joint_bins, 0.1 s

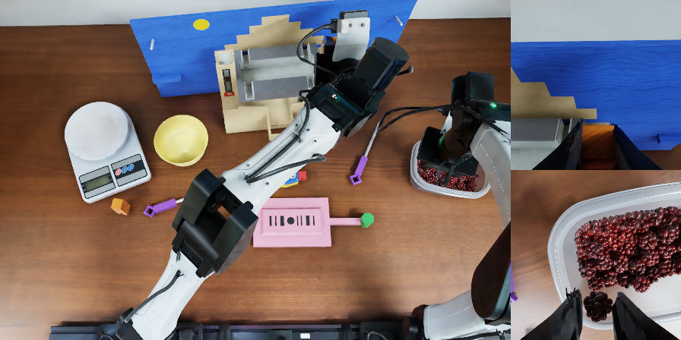R joints -9 98 72 -57 4 13, 333 -312 102, 12 -9 -99, -37 -93 4, 20. L joints -46 134 123 -22 -46 -23, 524 -104 232, 92 9 -38, 10 -99 0, 22. Camera 29 38 895, 35 1 -94, -1 -100 -1

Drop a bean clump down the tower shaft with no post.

128 128 128 128 128 128 34 128 128 126 131 129 128 0
